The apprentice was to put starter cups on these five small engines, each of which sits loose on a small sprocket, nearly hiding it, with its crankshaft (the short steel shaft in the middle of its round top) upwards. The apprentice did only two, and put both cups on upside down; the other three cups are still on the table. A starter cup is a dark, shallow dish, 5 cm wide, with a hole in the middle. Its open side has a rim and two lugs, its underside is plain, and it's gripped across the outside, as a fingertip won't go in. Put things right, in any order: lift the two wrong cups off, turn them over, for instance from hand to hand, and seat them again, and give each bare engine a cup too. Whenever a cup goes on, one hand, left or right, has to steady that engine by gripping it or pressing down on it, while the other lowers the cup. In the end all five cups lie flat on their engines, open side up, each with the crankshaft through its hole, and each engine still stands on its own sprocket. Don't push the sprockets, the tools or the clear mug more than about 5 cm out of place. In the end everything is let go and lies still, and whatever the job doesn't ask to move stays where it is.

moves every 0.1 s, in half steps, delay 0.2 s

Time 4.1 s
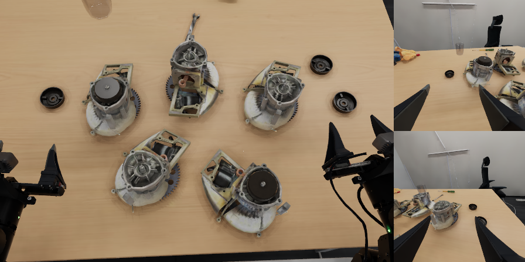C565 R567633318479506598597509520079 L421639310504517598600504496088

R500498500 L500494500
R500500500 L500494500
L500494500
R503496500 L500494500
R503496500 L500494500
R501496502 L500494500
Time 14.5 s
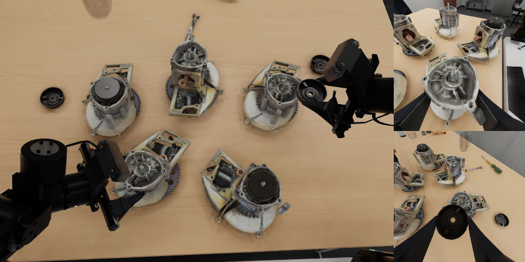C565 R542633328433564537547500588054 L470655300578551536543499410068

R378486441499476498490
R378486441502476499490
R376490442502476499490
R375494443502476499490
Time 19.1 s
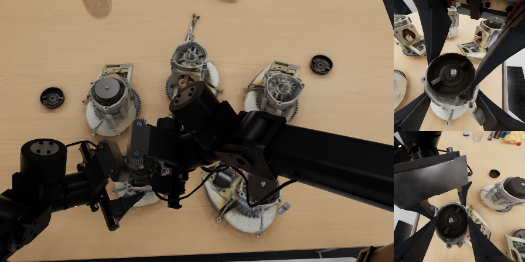C565 R472644301424565502502499600054 L470655300578552536543499410068

R502504496
R502504496
R501504494
R501504494
R501504494
R501504494
R502504496
R502504496
R500504497
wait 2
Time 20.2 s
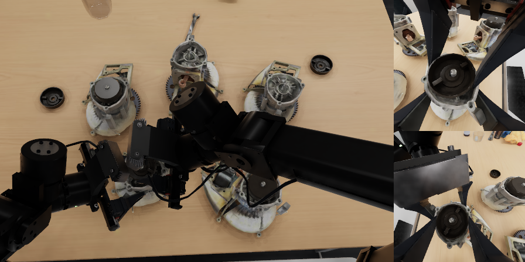C565 R472644301424565501501499600054 L470655300578552536543499410068

R502502499500498500517
R500502497500498500517
R500500500500500500515
R502502499
hold
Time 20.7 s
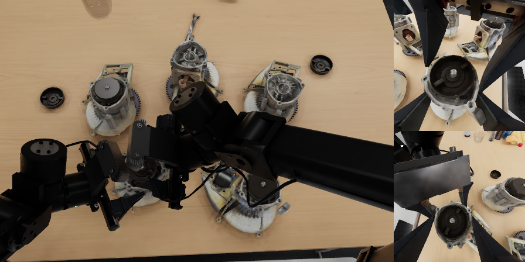C565 R472644301424565501500499600069 L470655300578552536543499410068

hold
R503504500
R503504500
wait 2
R520484502499500498509 L500500500500500500520
R537466502499502498509 L500500500500500500520
R548444513475514504505 L495484496500500500516
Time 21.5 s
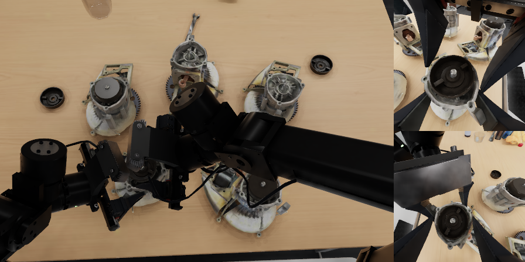C565 R472644300424565500500499600073 L470655300578552536543499410071

R549432528452526510500 L488468494
R528448539428538515500 L472440499498498501500
R503466543415546518500 L460424504495496504500
R486482544408548518500 L447428539493492511500
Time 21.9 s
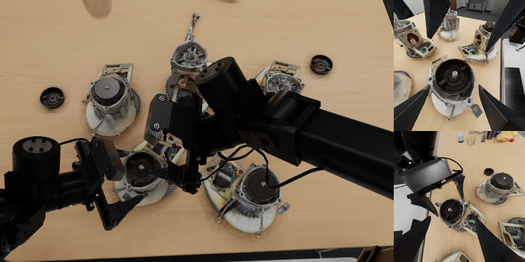C565 R480632308419559498518529594078 L467646301577551538545499411086

R482482549408550521500 L440442572487488515500
R482476552409552523500 L437462602485482519500
R482474555409552523500 L442474611488482520500
R480474556409550523500 L444486610488482520500
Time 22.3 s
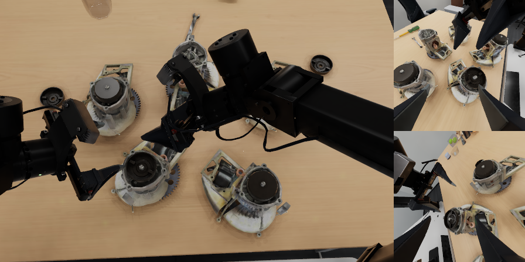C565 R478630316413548495536571561078 L457635314570558541552498414086

R480474559409550523500 L446488606488480520500
R480474559410550522500 L465498585491484517500
R481474560410552522500 L480508569491486515500
R484476561410552522500 L495516542495490509500
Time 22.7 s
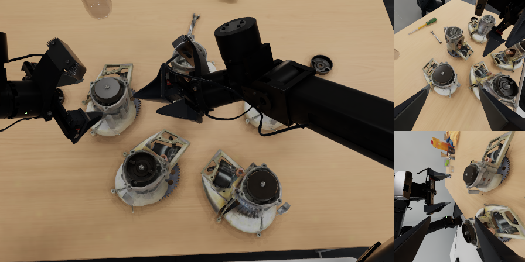C565 R475627326407536502536593501078 L448632334559568544561499421086

R484478564409554520500 L506518524496494505500
R485478562414552519500 L506510511
R485480559419550520500 L501506507
R488486547434540516500 L498502504
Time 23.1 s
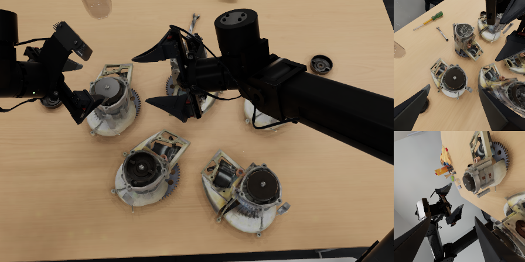C565 R471623338406529517513577438078 L449635340555571543563499422086

R489490539444534513500 L498502504
R494492528462524509500 L498502504
R496496518474516505500 L498502504
R499500511487508503500 L498502504
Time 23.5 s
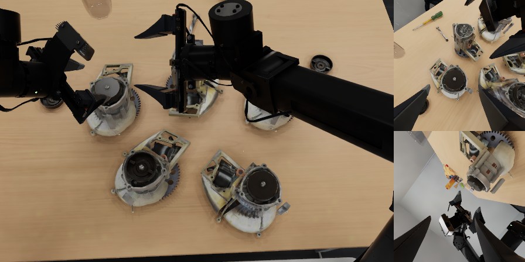C565 R470621343408529525495556418078 L449635340555571544563499422086

R499502506494504499500 L498500504
R499502506
R501500504
hold
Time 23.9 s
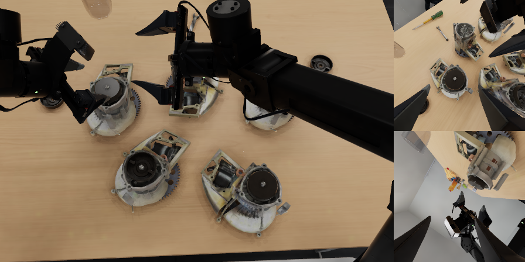C565 R469621344408529526492552415078 L449635340554571544563499423086

hold
hold
hold
hold
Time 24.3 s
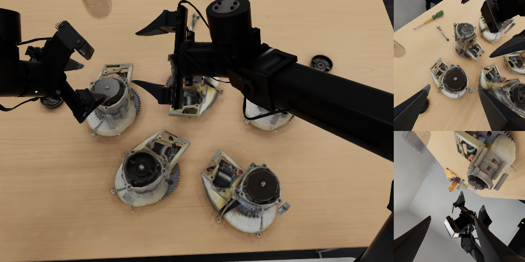C565 R469621344408529526492551415078 L449635340554572544564499423086

hold
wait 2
L508516507500500500491
L517532515500500500491
L519544515500500500494
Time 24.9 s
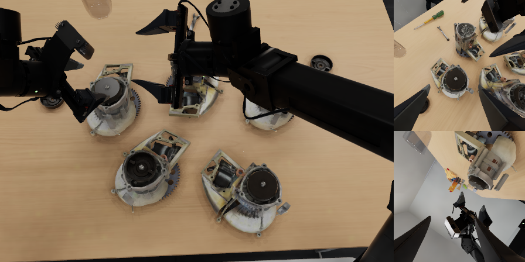C565 R469621345408530527492551415078 L449635341554571545564500423084

L515542513
L509534508
L505528506
L502520503
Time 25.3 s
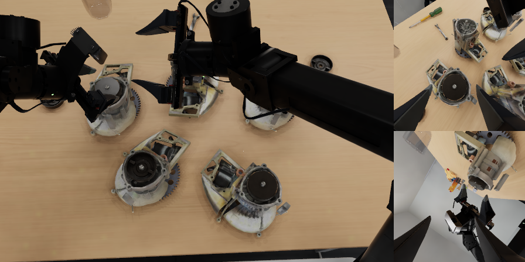C565 R470621345408530527492551415078 L452643343554572544564500423078

L500514500
L500508497
L500506497
L500504497
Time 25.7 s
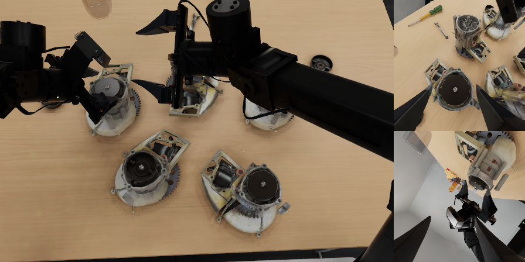C565 R470621345408530527492551415078 L453645344554571545564500423078

L500504497
L500504497
L500504497
L498504497
L499504498
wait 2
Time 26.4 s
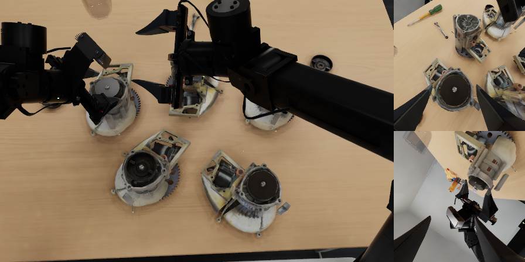C565 R470621345408530527492552415078 L453645344554571545564500423078

L500502497498500501460
L500500497498500501460
L499500498498500501460
L499502498499500498460
L499502498499500498460
